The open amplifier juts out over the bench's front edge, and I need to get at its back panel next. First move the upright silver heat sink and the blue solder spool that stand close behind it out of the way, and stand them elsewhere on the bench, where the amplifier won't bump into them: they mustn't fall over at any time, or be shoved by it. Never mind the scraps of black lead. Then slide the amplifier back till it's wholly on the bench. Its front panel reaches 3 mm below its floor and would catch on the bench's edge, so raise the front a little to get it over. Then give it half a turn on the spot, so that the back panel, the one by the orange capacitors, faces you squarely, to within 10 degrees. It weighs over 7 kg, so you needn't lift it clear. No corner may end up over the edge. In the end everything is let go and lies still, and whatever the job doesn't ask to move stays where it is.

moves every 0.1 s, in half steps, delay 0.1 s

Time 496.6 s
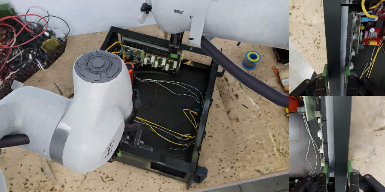C561 R523665386500600499525501597037e575564285 L483662306499600499525501597034e446529217

R482446511 L513456510507500497490
R478440511506502503490 L515450510507500497490
R476434512506502503490 L517446511509500497490
R472428512508502503490 L518440511509500495490
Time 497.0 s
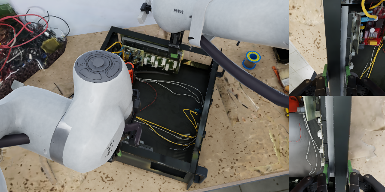C561 R523665386501600498525502597037e575564285 L483662306499600499525501597034e446529217

R470422513508500503490 L520436511509500495490
R466416513510500504490 L522430512509500495490
R463410514510500504490 L524426512511500496490
R459404514509500506490 L526420512511500496490
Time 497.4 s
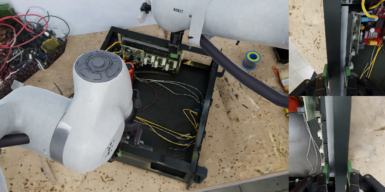C561 R523665386501600498525502597037e575565285 L483662306499600499525501597034e446529217

R457404513509500506490 L529420511511500496490
R453406513509500506490 L531422509511500496490
R452406511509500506490 L531422507511500496490
R450406510509500506490 L534422505511500496490
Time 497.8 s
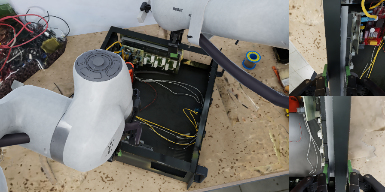C561 R523665386501600497525502597037e575565285 L483662306499600499525501597034e446529217

R450406508509500506490 L534422503511500496490
R450406508511500506490 L536422502511500496490
R448406506511500506490 L536422500511500496490
R448406506511500506490 L538422500511500496490
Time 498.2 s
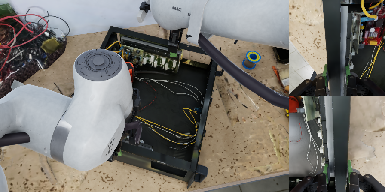C561 R522665387501600497525503597037e574566286 L483662306500600499525502597034e446529217

R446406506511500506490 L539422498511500496490
R444406507511500506490 L541422498511498496490
R444406507511498506490 L541422496511498496490
R442406507511498506490 L543422495511496496490
R440406507511496506490 L543422495511496496490
R441406505509496506490 L546422493511496496490
R441406505509496506490 L546422493511494496490
R441406503509496506490 L548422491511494496490
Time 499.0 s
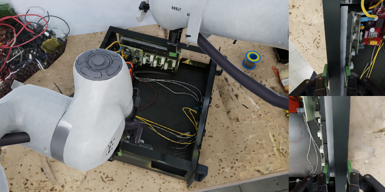C561 R522665387501600497525503597037e574566286 L483662306500600499524501597034e446530217

R441406501509494506490 L548422489511494496490
R441406501509494506490 L548422489511494496490
R441406499509494506490 L551422488511494496490
R441406499509494506490 L551422488511494496490
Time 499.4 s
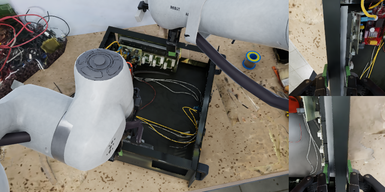C561 R521665388500600497524502597037e574567286 L484662306500600499523502597034e446530217

R442406497509494506490 L551422488511494496490
R440406496509494506490 L551422486511494496490
R440406496509494506490 L551422486511492496490
R440406496509492506490 L553422484511492496490
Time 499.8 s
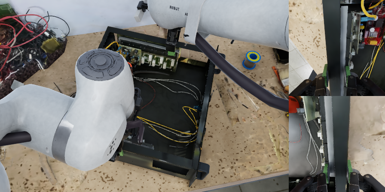C561 R521665388500600498523502597037e573567286 L484662306500600498522502598034e446530217

R440406494509492506490 L553422484511492496490
R440406494510492504490 L553422484511492496490
R440406493510494504490 L553422484511492496490
R440406493508494503490 L553424484511492496490
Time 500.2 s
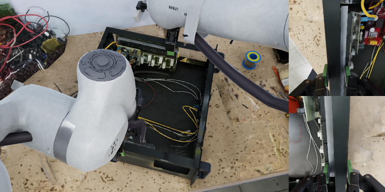C561 R520665388500600498521502598037e573568286 L485662306500600498520502598034e446530217

R438406492508492503490 L553424484511492496490
R439406490508492503490 L553424484511492496490
R439406490507492505490 L553424484511494496490
R441406489507494505490 L553424482511494496490
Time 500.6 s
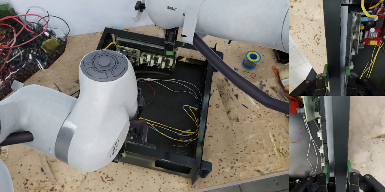C561 R519665389500600498519502598037e573569287 L485662305500600498518502598034e446530217

R441406489507494505490 L553424482513494496490
R439408488507492505490 L553424482513492496490
R439408488507492505490 L553424482513492496490
R439408488508492503490 L553424482513492496490
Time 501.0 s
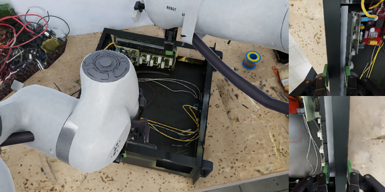C561 R519665389500600498518502598037e573569287 L486662305500600498517502599034e446530217

R437408486508492503490 L553424482513494496490
R437408486508492503490 L551424482513494496490
R437408486507492505490 L551424482513494496490
R438408484507492505490 L551424482513494496490
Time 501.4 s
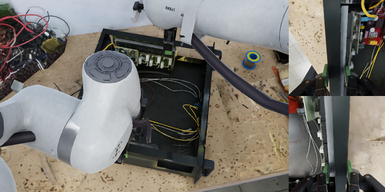C561 R518665389500600499517501599037e572569287 L487662305500600498515502599034e446529217

R438408484507492505490 L551424482513494496490
R436408484507492505490 L553424482513492496490
R436408484505492505490 L554424480513492496490
R436408484506492503490 L554424480513492496490
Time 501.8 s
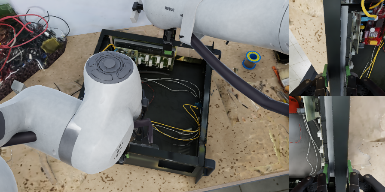C561 R517665389500600499515501599037e572569287 L487662304500600498514502599034e447529217

R436408484506492503490 L551424482513492496490
R436408482505492505490 L551424482513494496490
R436408482505492505490 L551424482513494496490
R436408482505492505490 L551424482513494496490
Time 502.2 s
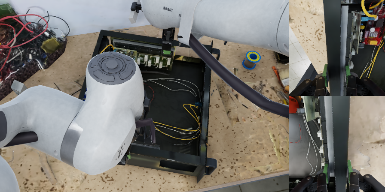C561 R517665389500600499513501599037e572570287 L488662304500600498512502599034e447529217

R436408482505492505490 L551424482513494496490
R436408480505492505490 L551426482513494496490
R449424480506494503490 L541438482511494496490
R461440480504496503490 L531452483511496498490
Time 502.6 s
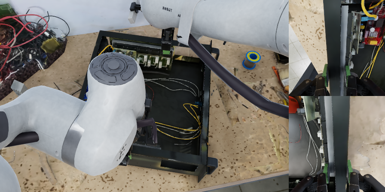C561 R516665389500600499512501599037e572570287 L489662304499600498511502599034e447529216

R461440480504496503490 L531452483511496498490
R471452479 L525464482509498497490
R477462480 L519472481509498497490
R483470479502498500490 L515478482507498497490
R483472479 L515480482507498497490
R487478480 L511484482506500499490
R491484478 L509490481506500499490
R495488479 L507494481
R498492477 L503498482
R501498478 L501502482
R505502479 L499506482504500499490
R505504479 L499506482
R505504479 L499506482
R505504479 L499506482
R505504479 L499506482
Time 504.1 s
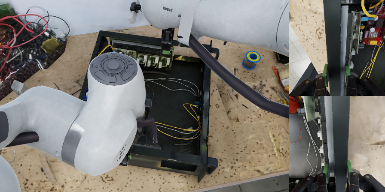C561 R516665389500600499512501599037e572570287 L489662304500600498511502599034e447529216

R505504479 L499506482
R505504479 L499506482
R506504477 L499506482
R506504477 L499506482
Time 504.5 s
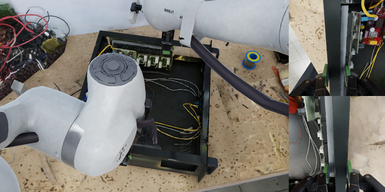C561 R516665389499600501512499599037e572568286 L489662304500600498511502599034e447529216

R506504477495500495490 L499506482
R506504477493500495490 L499506482
R506504477493500495490 L499506482
R506504477493500495490 L499506482
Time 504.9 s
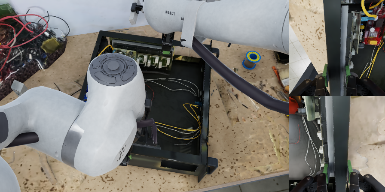C561 R516665389498600502512498599037e573567286 L489662304500600498511502599034e447529216

R506504477493500495490 L499506482
R506504477493500495490 L499506482
R504496490493500495490 L499500494
R499488504493498495490 L499492506
R497484504495498495490 L499488508504498499490
R497478506495498495490 L500484510506498499490
R495472505495498495490 L502478511506498499490
R491466507 L504474511506498499490
R489462506 L506470511506498499490
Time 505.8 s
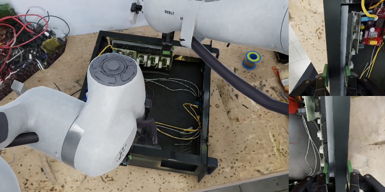C561 R516665389499600502512498599037e572568286 L489662304500600498511502599034e447529216

R485456508498498498490 L508466511509498497490
R483450507 L512460512509498497490
R479446507 L514456512509498497490
R476440508 L516452513509498497490
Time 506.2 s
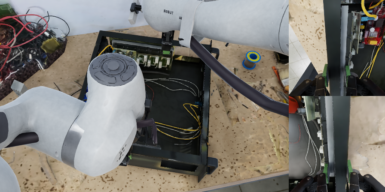C561 R516665389499600501512499599037e572568286 L489662304500600498511502599034e447529216

R472434508 L518448513511498498490
R470430507 L520442513511498498490
R466424509 L522438514511498498490
R464418508502498502490 L524434514511498498490
R460414508 L528430515511498498490
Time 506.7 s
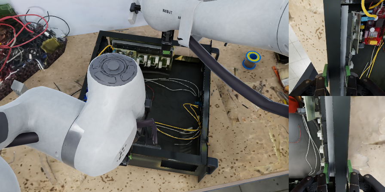C561 R516665389500600501511499599037e572569286 L489662304500600498511502599034e447529216

R458414508 L528430513511498498490
R454414507 L531430511511498498490
R453414505 L533430509511498498490
R451414504 L535430508511498498490
R449414504 L535430508511498498490
R447414504 L538430506511498496490
R447414504 L540430506511498496490
R445414503 L540430504511498496490
R443414503 L542430505511498496490
R443414503501496504490 L544430503511496496490
R441414503501496504490 L544430503511496496490
R439414502501496504490 L546430501511494496490
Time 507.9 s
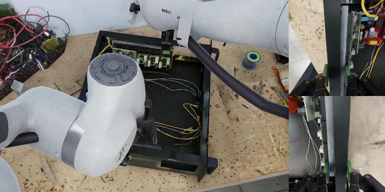C561 R516665389501600500511500599037e571569286 L489662304500600498511502599034e447529216

R439414502501494506490 L546430501511494496490
R437414502503494507490 L549430500511494496490
R435414502503492507490 L551430500511492496490
R435414502503492507490 L551430500511492496490
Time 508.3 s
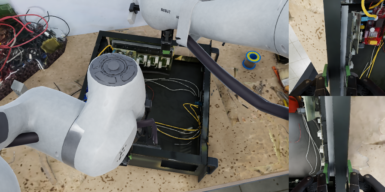C561 R516665389501600500511500599037e571570287 L489662304500600498510502599034e447529216

R433414501503492507490 L553430498511492496490
R433414501503492507490 L553430498511492496490
R433414501503492507490 L553430498511492496490
R433414499503492507490 L553430500511492496490
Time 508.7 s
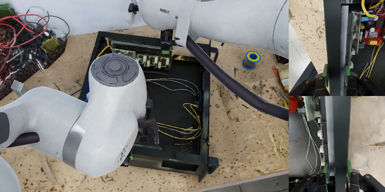C561 R515664389501600500510500600037e571570287 L489662303500600498509502600034e447529216

R433414499503492507490 L553430500511492496490
R433414499503492507490 L555430501513492496490
R433414499503492507490 L555430501513492496490
R500500500500500500490 L500500500500500500490
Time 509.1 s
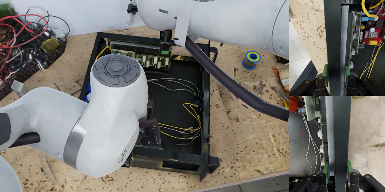C561 R515664389501600500508500600037e570570287 L490662303499600498508502600034e447529216

R500500500
R510498502
R510498502
R510500502500500500517 L500500500500500500519
R510500502500500500517 L500500500500500500519
R510500502500500500517 L500500500500500500519
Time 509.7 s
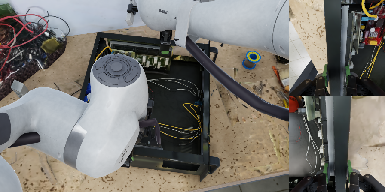C561 R515664389501600501508499600040e570570286 L490662303499600498508502600037e447529216

R508502501498500500510 L502498502500500500513
R506512499 L502494502
R502520498 L503490505
R500522498 L503490505
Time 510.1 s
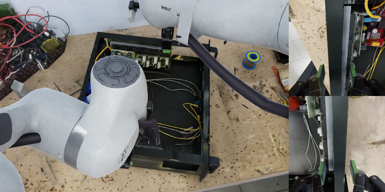C561 R516662389501600501508499600053e571568286 L489663302499600497508503600053e447530217

R498516502 L503490505
R495512503 L502492502
R493506505 L502494498
R493502507 L501496496
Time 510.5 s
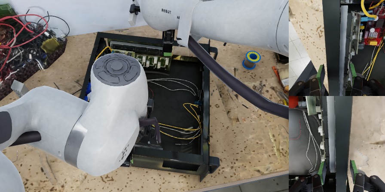C561 R517664388502600500508500600053e571569286 L490662303499600498508503600053e447530217

R492498509 L499496496
R492502509 L503500494504500501500
R495508507499500504500 L507502493506500499500
R495508503 L505502495
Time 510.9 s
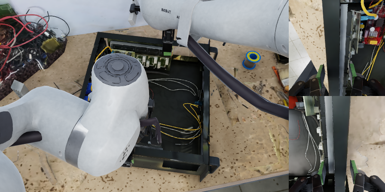C561 R517664389502600500508500600053e571570286 L490662303500600498508502600053e447530217

R496506501 L503502494
R496502501 L499502496
R496500501 L499502496
R496498501 L499502496
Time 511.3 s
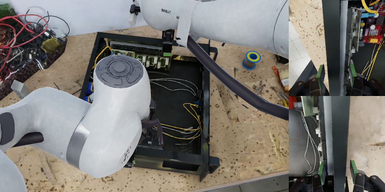C561 R516665389501600499508500600053e571570287 L491662303500600498508502600053e447530217

R496500501 L499502496
L499502496
L499500496
hold
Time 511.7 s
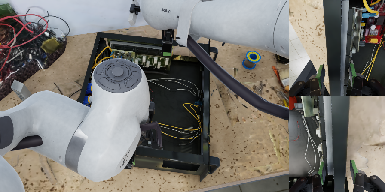C561 R516665389501600499508500600053e571570287 L491663302500600500508500600053e447529216

hold
hold
hold
L497502504
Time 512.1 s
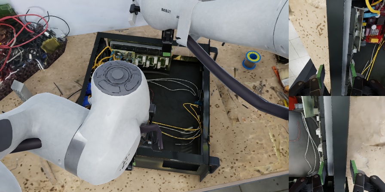C561 R516665389500600499508501600053e571571287 L491662302500600500507500600053e447529215

L497502504
L497502504
R500500500500500500460 L497502504500500500460
R500500500500500500460 L499502504500500500460
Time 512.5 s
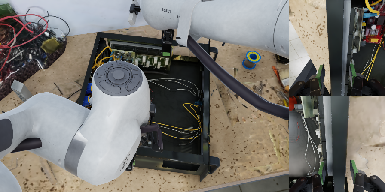C561 R516665390500600500508500600053e571571287 L491662302500600500508500600052e447529215

R502500500500500500460 L499502504500500500460
R503498505502500500463 L498502500498500500463
R503498505502500500463 L498502498498500502466
R503498505502500500463 L498502498498500502466
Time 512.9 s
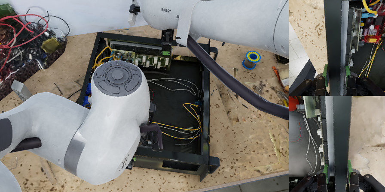C561 R516665389500600499508501600037e571571287 L491662303500600501508499600034e447529215

R503498505 L498502498498500502466
R503498505 L498502498
R503498505 L498502498
R503498505 L498502498
R503498505 L498502498
R503498505 L498502498
R503498505 L498502498
R503498505 L498502498
R503498505 L498502498
R503498505 L498502498
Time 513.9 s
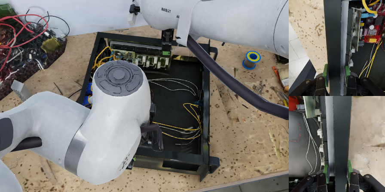C561 R516665389500600499508501600037e571571287 L491662303500600501508499600034e447529215

R503498505
R503498505
R503498505
R503498505
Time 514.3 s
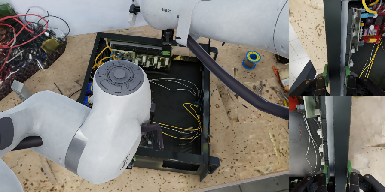C561 R516665389500600499508501600037e571571287 L491662303500600501508499600034e447529216

R503498505
R503498505
R503498505
R503498505
R501492504 L498496502
R500486502504498501490 L499490508
R499480504 L498484510
R499474506 L498480512
R495466505 L502474512504500499490
R493460505 L504470513
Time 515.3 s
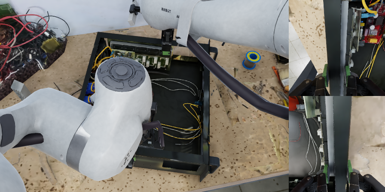C561 R516665389500600499508501600037e571571287 L491662303499600499508501600034e447529216

R489454504 L506464513507500497490
R485448504506498501490 L510460514507500497490
R483442503506498503490 L512454512507500497490
R479436503506498503490 L514450512509500497490
R475430502506498503490 L516444513509500497490
R473424502506498503490 L518440513509500497490
R470418499506498503490 L522434514509500497490
R466412499506498503490 L524430514511500496490
R464406498506498503490 L526424514511500496490
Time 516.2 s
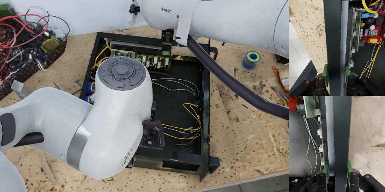C561 R516665389500600499508501600037e571571287 L491662303499600499508501600034e448529216

R460400498505498505490 L528420515511500496490
R458400497505498505490 L530420513511500496490
R454400495505498505490 L533420511511500496490
R453400492505498505490 L535420510511500496490
R449400492505498505490 L537420508511500496490
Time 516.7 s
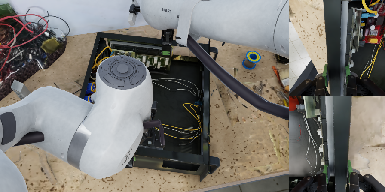C561 R516665389500600499508501600037e571571287 L491662303498600498508502600034e448529216

R447400490505498505490 L538420506511500496490
R447400490505498505490 L540420504511500496490
R445400489505498505490 L542420505511500496490
R443400489505498505490 L542420503511500496490
R443400489505498505490 L544420503511500496490
R443400489505498505490 L544420503513498494490
R441400489503498505490 L546420501513498494490
R441400487503496505490 L546420501513498494490
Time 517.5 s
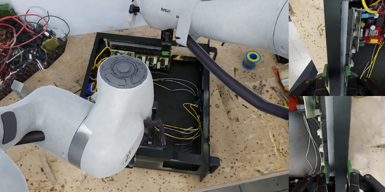C561 R515665389500600499508501600037e571571287 L491662302498600498507502600034e448530216

R439400486503496505490 L549420500513498494490
R439400486503494505490 L549420500513496494490
R439400486503494505490 L551422500513496494490
R437400486503494505490 L551422500513496494490
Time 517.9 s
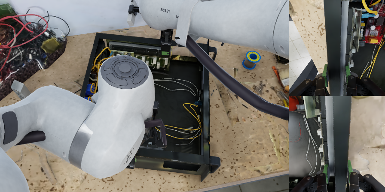C561 R515665389500600499507501600037e571571287 L492662302498600498506503600035e448530216

R439400486503494505490 L551422500513496494490
R439400486503494505490 L551422500513498494490
R439400486503494505490 L551422500513498494490
R440400484503494505490 L551422500515498494490
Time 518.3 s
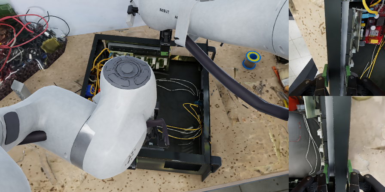C561 R514665388499600499505501600037e571571287 L492662301498600497504503600035e448530216

R440400484503494505490 L553422500515498494490
R438400484504494503490 L553422500515498494490
R438400484504494503490 L553422500515498494490
R438400484504494503490 L553422500515498492490
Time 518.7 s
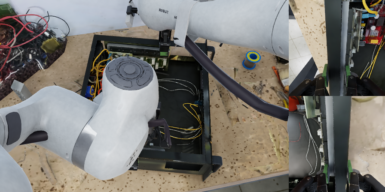C561 R513665388499600499504501600037e570571287 L493662301497600497503503600035e448529216

R440402484504494503490 L552422502515498492490
R440402484504494503490 L554422503515498492490
R440402484504494503490 L554422503515498492490
R440402482504492503490 L555422501515498492490
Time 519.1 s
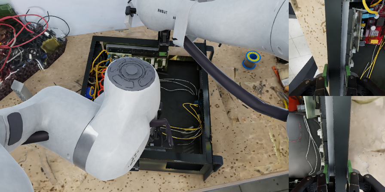C561 R513665388499600499503501600037e570571287 L493662300497600497501503600035e448529216

R440402482504492503490 L555422501515498492490
R440402482504492503490 L557422501515498492490
R440402482504492503490 L557422501515498492490
R440402482504492503490 L557422501515498492490
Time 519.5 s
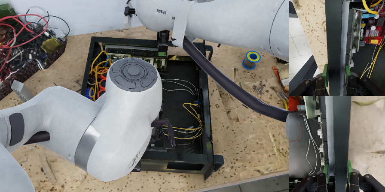C561 R512665388499600499501501600037e570571287 L494662300497600497499503600035e448529216

R440402482504492503490 L557422501515498492490
R440402480504492503490 L556422503515498492490
R440402480504492503490 L556424503515498492490
R440402480504492503490 L556424503515498492490
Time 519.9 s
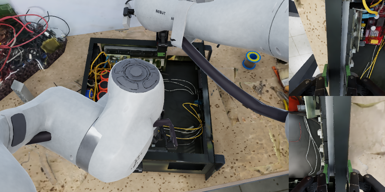C561 R511665387499600499499501600037e570571287 L494662299497600496498504600035e449529216

R440402480504492503490 L556424503515498492490
R440402480504492503490 L558424503515498492490
R440402480504492503490 L558424503518498491490
R440402480504492503490 L558424503518498491490
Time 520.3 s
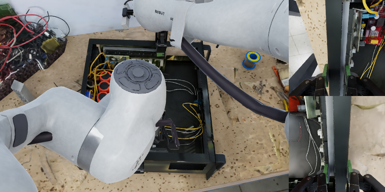C561 R510665387498600499498501600037e569571287 L495662299497600496496504600035e449529216

R440402480504492503490 L558424503518498491490
R440402480504492501490 L558424503518498491490
R441402478504492501490 L558424503518498491490
R441402478504492501490 L558424503518498491490
